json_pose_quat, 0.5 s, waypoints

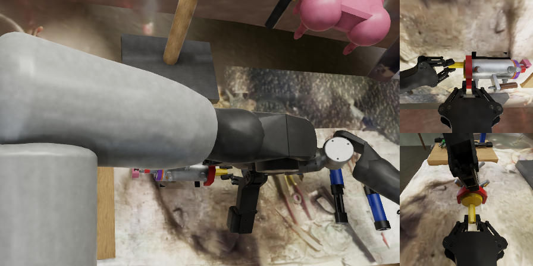R 392 -98 23, 3 87 -48, 100 -2 3, 17. L 394 -51 85, 27 0 -96, 4 100 1, 11. Camera 154 193 707, 43 -30 -85, -11 -95 28
{"right": {"position": [0.392, -0.098, 0.023], "rotation": [0.347, -0.609, -0.609, -0.371], "gripper": 0.017}, "left": {"position": [0.394, -0.051, 0.085], "rotation": [0.137, 0.018, 0.990, 0.000], "gripper": 0.011}}

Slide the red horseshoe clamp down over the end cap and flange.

{"right": {"rotation": [0.347, -0.609, -0.609, -0.370], "gripper": 0.000}, "left": {"position": [0.394, -0.051, 0.083], "rotation": [0.136, 0.017, 0.991, 0.000], "gripper": 0.022}}
